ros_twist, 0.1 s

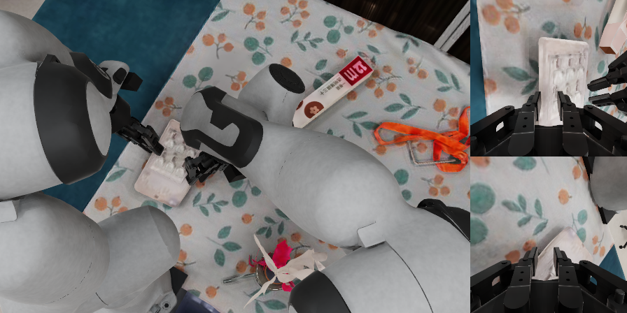R 241 244 43, -49 28 -82, -67 48 56, 22. L 245 360 49, 2 -57 -82, 7 -82 57, 22. Camera 55 52 1091, 24 13 -96, 49 -87 0

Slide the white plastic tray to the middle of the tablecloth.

right_twist: {linear: {x: -0.003, y: -0.004, z: -0.029}, angular: {x: 0.00, y: 0.00, z: 0.00}}
right_gripper: {position: 0.022}
left_twist: {linear: {x: -0.003, y: 0.003, z: -0.019}, angular: {x: 0.00, y: 0.00, z: 0.00}}
left_gripper: {position: 0.022}
